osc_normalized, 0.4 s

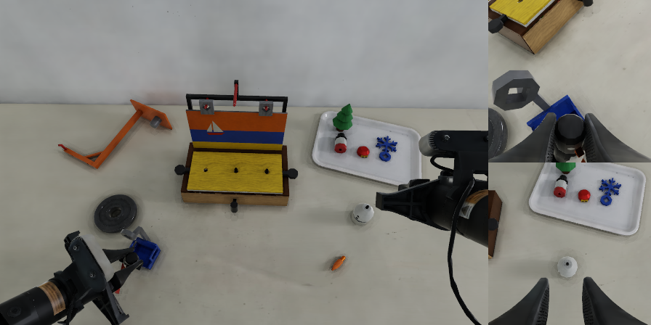R 326 -266 235, 64 0 -77, 1 -100 0, 25. L 258 194 78, 65 -46 -61, -73 -62 -31, 22. Camera 91 -20 628, 58 2 -81, 4 -100 0

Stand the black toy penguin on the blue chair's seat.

[0.000, 0.000, 0.000, 0.000, 0.000, 0.000, 0.50, 0.030, -0.007, -0.003, 0.000, 0.000, 0.000, 0.67]
